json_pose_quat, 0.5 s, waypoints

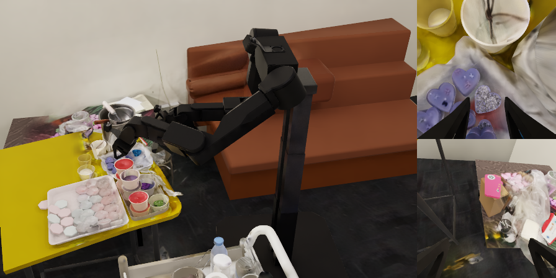R 602 -267 -58, 83 -9 -56, -2 -99 13, 99. L 735 52 41, 44 -18 -88, -39 -92 0, 42. Base. Camera 511 1689 1216, -7 -82 -56, -100 9 0
{"right": {"position": [0.602, -0.267, -0.058], "rotation": [0.060, 0.882, 0.022, 0.468], "gripper": 0.099}, "left": {"position": [0.735, 0.052, 0.041], "rotation": [0.047, 0.950, -0.192, 0.240], "gripper": 0.042}, "base": [0.000, 0.000, 0.000]}

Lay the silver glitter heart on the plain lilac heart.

{"right": {"rotation": [0.061, 0.882, 0.022, 0.467]}, "left": {"position": [0.734, 0.050, 0.040], "rotation": [0.048, 0.950, -0.193, 0.239]}}
